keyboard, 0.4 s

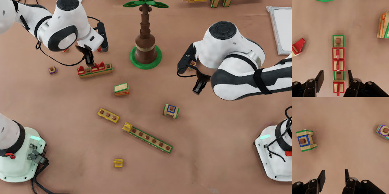R 197 886 424, 0 100 0, 51 0 86, 42. L -258 941 586, 0 100 0, 23 0 -97, 50. Camera 1048, -2 92 40, 100 2 0

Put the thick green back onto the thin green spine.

L> f30 s2
